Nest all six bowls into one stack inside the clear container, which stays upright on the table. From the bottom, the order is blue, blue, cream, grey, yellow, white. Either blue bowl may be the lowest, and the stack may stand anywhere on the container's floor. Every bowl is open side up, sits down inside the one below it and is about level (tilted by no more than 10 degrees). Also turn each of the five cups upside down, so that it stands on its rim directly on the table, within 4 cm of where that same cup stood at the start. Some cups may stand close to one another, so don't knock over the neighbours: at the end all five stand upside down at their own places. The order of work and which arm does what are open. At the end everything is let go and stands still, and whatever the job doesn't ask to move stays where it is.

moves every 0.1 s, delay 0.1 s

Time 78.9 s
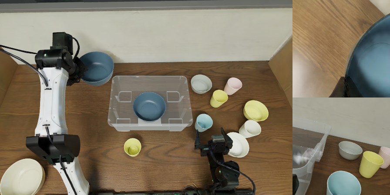C561 R564679310498508600597478503093 L425659363487590542576482563002

L547501496499516498500
L537501495499513498500
L537503493499513498500
L539505491499514498500
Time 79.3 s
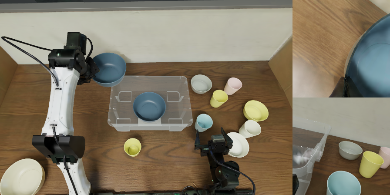C561 R564679310498508600597478503093 L438659363492590543583482552002

L544507490499516498500
L536506491498513498500
L535511490498513498500
L536516489498514499500
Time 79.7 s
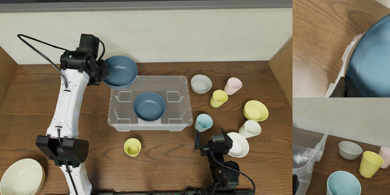C561 R564679310498508600597478503093 L449660362498590544590482541002

L540521487497515499500
L534517487497513498500
L532520487497513498500
L532523486497513498500
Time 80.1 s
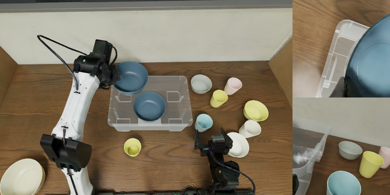C561 R564679310498508600597478503093 L460665361503590543594483529002

L534528484497514499500
L530524484497513498500
L528527484497513498500
L526529484497512498500
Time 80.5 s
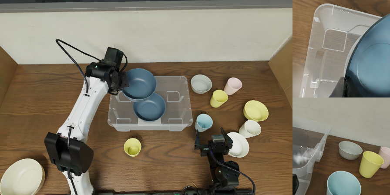C561 R564679310498508600597478503093 L469672359508591541597483518002

L528534482497513499500
L524528483496511499500
L520531483496510499500
L517534486498509498500
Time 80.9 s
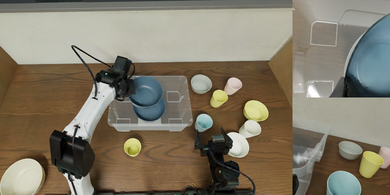C561 R564679310498508600597478503093 L476681356512591539598484508002

L515536484497508499500
L512534483496507499500
L510528487497505498500
L507527488497504498500
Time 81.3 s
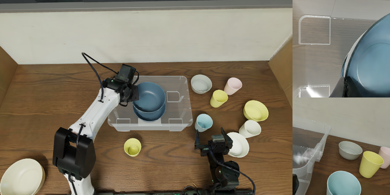C561 R564679310498508600597478503093 L480691355514591539599484503002

L505521488496504498500
L504521488496503499500
L504521490497503499500
L503522490497502499500
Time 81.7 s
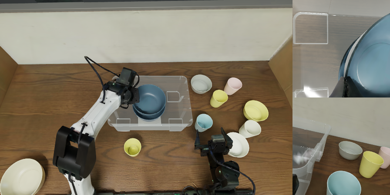C561 R564679310498508600597478503093 L481694355515591539598483501002

L502522489496502499500
L502520489496502500500
L502520490496502500500
L502521491496502499500
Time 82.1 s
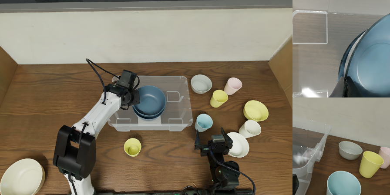C561 R564679310498508600597478503093 L481697354516591539598483501002

L502522490496502500500
L502521489495502500500
L502519489495502500500
L502518490495502500500
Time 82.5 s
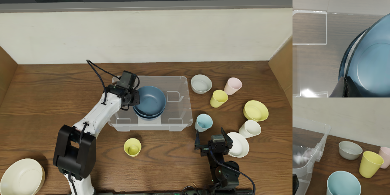C561 R564679310498508600597478503093 L481698355516590540598482501002

L502518490495502500500
L502518490495502500500
L502518490495502500500
L502516491496502500500
L502512494497501500500
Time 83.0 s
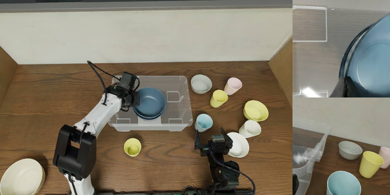C561 R564679310498508600597478503093 L481700353516591538598483500002

L502508497
L501505498
L501504499
L501502499
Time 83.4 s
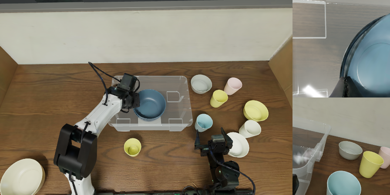C561 R564679310498508600597478503093 L481702352516592537598482500002

hold
hold
hold
hold
L500500500500500500516
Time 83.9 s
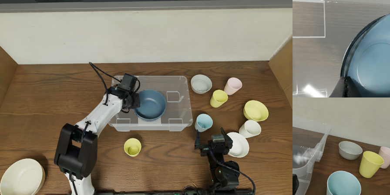C561 R564679310498508600597478503093 L481702352516592536598482500002

L500500500500500500516
L499500500500500500509
hold
L498500501
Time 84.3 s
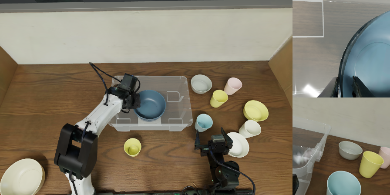C561 R564679310498508600597478503093 L482702352517592536598482500017

hold
L500476505504500498500
L502451510509500497500
L498434509508499497500
L495418510509499497500
L496430509510499496521
L484436508508498497521
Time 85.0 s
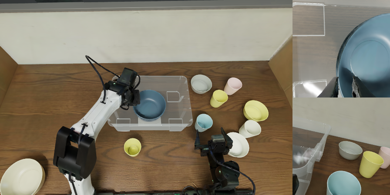C561 R564679310498508600597478503093 L482692352517592535598482500023

L469444501503497500510
L459452505503495500500
L457460510506494499500
L455467507506493499500
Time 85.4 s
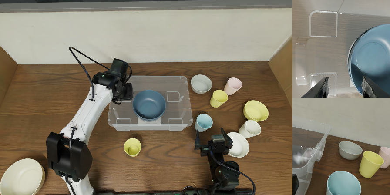C561 R564679310498508600597478503093 L472682352514593534598483505038

L469470504506495499500
L469472502506495499500
L465475499506494499500
L456478498505492499500
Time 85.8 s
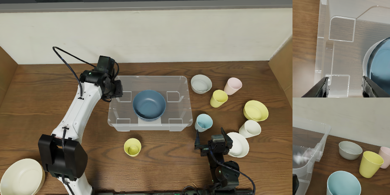C561 R564679310498508600597478503093 L461680354512593535598483512038

L464482496504493500500
L466485494503493500500
L464488492503493500500
L455488491503491500500
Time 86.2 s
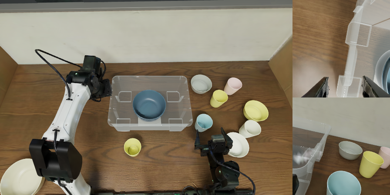C561 R564679310498508600597478503093 L450679353509593536596483521038

L464485493504493500500
L467484492504494500500
L466485490504494500500
L458486487504491500500
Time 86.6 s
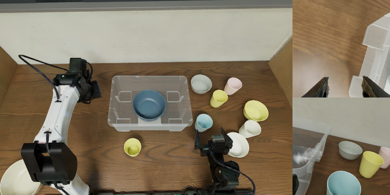C561 R564679310498508600597478503093 L437680351506593536594483530038

L467485490505493501500
L468484488505493501500
L466484486505493501500
L458485482504491501500
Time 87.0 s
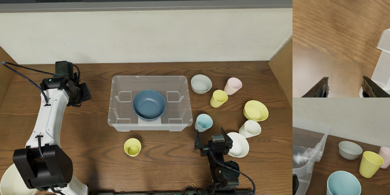C561 R564679310498508600597478503093 L426680347502593536591483538038

L468484486504493501500
L471485485504493501500
L469486481504493501500
L462486477504491501500
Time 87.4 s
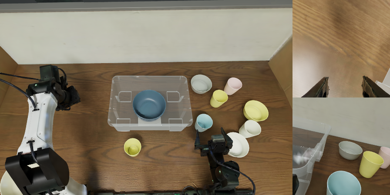C561 R564679310498508600597478503093 L415680342499593536587483547038

L470485482505493502500
L473485481505493502500
L472486478504493502500
L465486474504490502500
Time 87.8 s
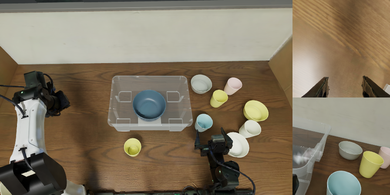C561 R564679310498508600597478503093 L405680336495593536582483555038

L473486480504493502500
L475486478504493502500
L474487474503492502500
L469487468503490502500
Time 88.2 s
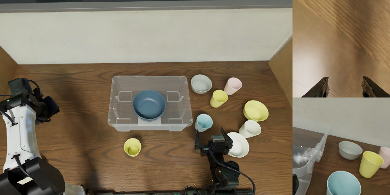C561 R564679310498508600597478503093 L395680329491593535576483563038

L477487476503493502500
L479488474503493502500
L479489470503492502500
L474488464503490502500
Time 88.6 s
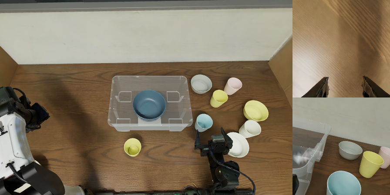C561 R564679310498508600597478503093 L387680320487593534569483570038

L481487473503493502500
L484488472503493502500
L484490467502492502500
L480490460502489502500
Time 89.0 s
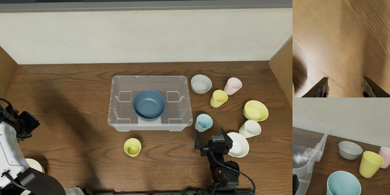C561 R564679310498508600597478503093 L379679311484593533561483577038

L486489469502492502500
L489491469502492502500
L490493465502492502500
L487493457501490502500
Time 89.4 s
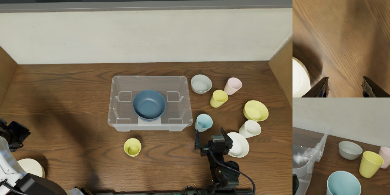C561 R564679310498508600597478503093 L374679300480593532552483584038

L490492468502493502500
L493494469501493502500
L495497465501492502500
L493498457501490502500
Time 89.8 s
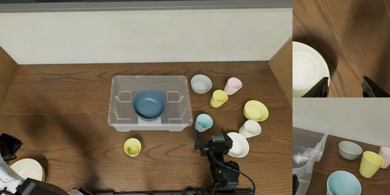C561 R564679310498508600597478503093 L370680289476593529543483589038

L495496468502493503500
L496497469502493503500
L497500467502493503500
L497501459501490503500
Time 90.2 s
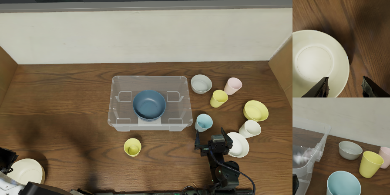C561 R564679310498508600597478503093 L368682277474593526532483593038

L498498470501493504500
L500499470501493504500
L502501466501492504500
L503504459501490503500
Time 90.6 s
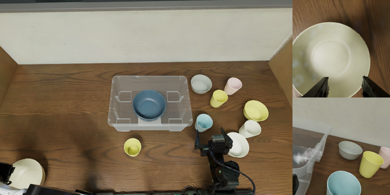C561 R564679310498508600597478503093 L367685265471593523522483596038

L502500471501494504500
L504501473501494504500
L506502473501494504500
L507502471500493503500
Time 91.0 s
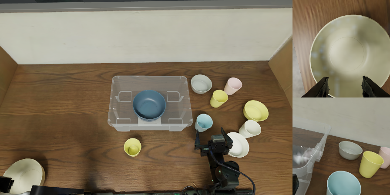C561 R564679310498508600597478503093 L369689254469593520512483598038

L505501476500494503500
L502498486500497504500
L501500491501498504500
L501502493501499504500
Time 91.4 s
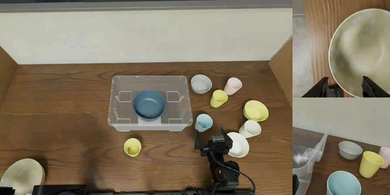C561 R564679310498508600597478503093 L370691247468593517505484599038

L501503493501498503500
L501502494500499503500
L500501494500499503500
L501501494500499503500
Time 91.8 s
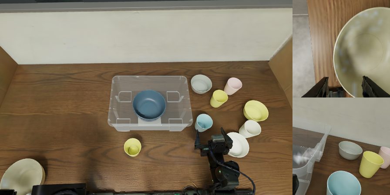C561 R564679310498508600597478503093 L371694245467593517503483599038

L501502494500498503500
L500501495500498503500
L500498496
L500495497
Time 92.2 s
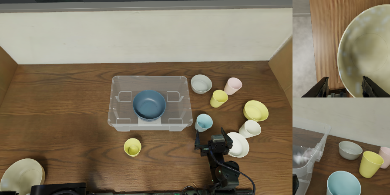C561 R564679310498508600597478503093 L371697244466593516502484599038

L500495497
L500494497
L499494497
L499494499
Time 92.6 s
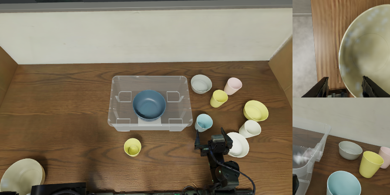C561 R564679310498508600597478503093 L371697244466593516502484599038

L500497500
hold
hold
hold
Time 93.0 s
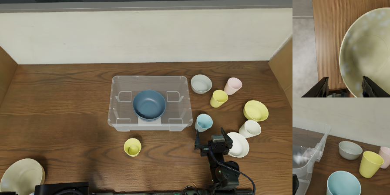C561 R564679310498508600597478503093 L371696243464592516502484599038

hold
L497509500
L495518500
L495527502501501498500
L496532505501501496500
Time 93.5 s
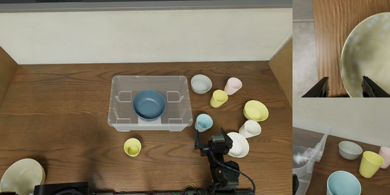C561 R564679310498508600597478503093 L369698243461591516502484599038

L497530505501501495500
L497525506501501496500
L498519505501501497500
L499516506501501497500
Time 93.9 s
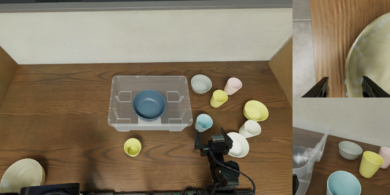C561 R564679310498508600597478503093 L367705243461591516503484599038

L501512505501500496500
L502509505501500496500
L502507505501500497500
L502506505501500497500
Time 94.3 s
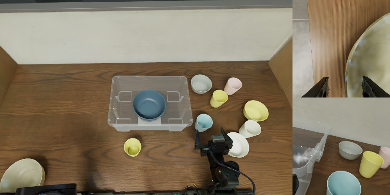C561 R564679310498508600597478503093 L366707243462591516503484599038

L502506504501500497495
L502506504501500497495
L501505503500500497491
L501503502500500498491
L500501500500499499491
